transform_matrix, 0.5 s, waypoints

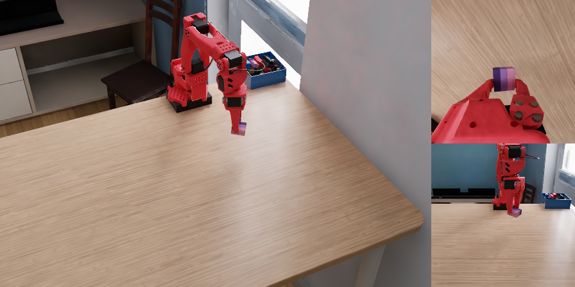R 25 -219 82, 2 -14 -99, -57 -82 10, 29. Camera -429 -1102 857, 32 70 -64, 91 -41 0
matrix: 0.824 -0.566 0.022 0.025 -0.559 -0.818 -0.136 -0.219 0.095 0.100 -0.990 0.082; gripper: 0.029

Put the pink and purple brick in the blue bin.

matrix: 0.966 0.238 0.100 0.116 0.248 -0.963 -0.107 -0.117 0.071 0.128 -0.989 0.085; gripper: 0.000
